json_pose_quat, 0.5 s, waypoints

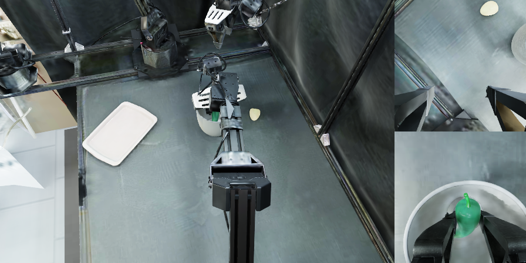R 121 138 74, -1 37 -93, 100 0 -1, 24. L 191 307 202, 15 -11 -98, -65 -76 -1, 63. Camera -68 -449 847, 12 55 -82, 97 -23 -1
{"right": {"position": [0.121, 0.138, 0.074], "rotation": [0.138, -0.694, -0.695, -0.130], "gripper": 0.024}, "left": {"position": [0.191, 0.307, 0.202], "rotation": [0.026, 0.934, -0.346, 0.088], "gripper": 0.063}}

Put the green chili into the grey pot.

{"right": {"position": [0.124, 0.138, 0.073], "rotation": [0.143, -0.692, -0.694, -0.138], "gripper": 0.039}, "left": {"position": [0.193, 0.308, 0.207], "rotation": [0.028, 0.934, -0.343, 0.094]}}
